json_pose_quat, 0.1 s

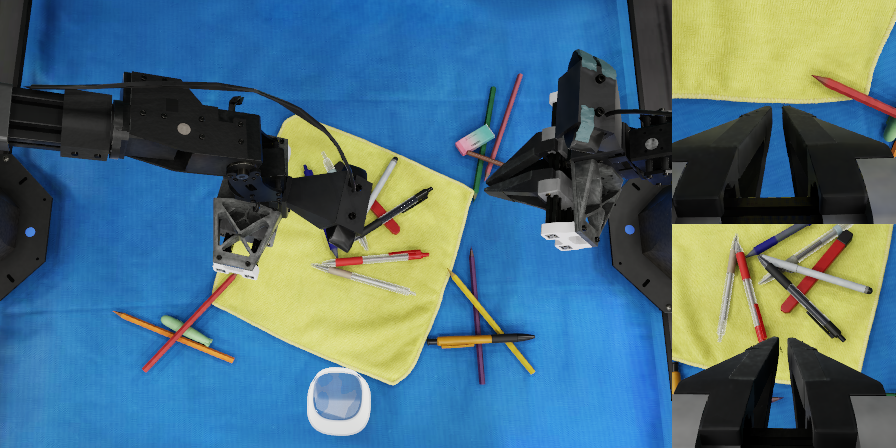R 17 -174 196, 4 71 -70, 98 -17 -12, 4. L -13 88 104, -14 5 -99, -97 20 15, 5. Camera -162 4 791, 22 -1 -98, 1 -100 2
{"right": {"position": [0.017, -0.174, 0.196], "rotation": [0.289, -0.722, -0.575, -0.255], "gripper": 0.004}, "left": {"position": [-0.013, 0.088, 0.104], "rotation": [0.040, 0.628, -0.775, -0.063], "gripper": 0.005}}

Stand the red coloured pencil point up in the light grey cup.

{"right": {"position": [0.024, -0.167, 0.144], "rotation": [0.177, -0.806, -0.546, -0.140]}, "left": {"position": [0.008, 0.094, 0.062], "rotation": [0.002, 0.609, -0.793, -0.006], "gripper": 0.004}}
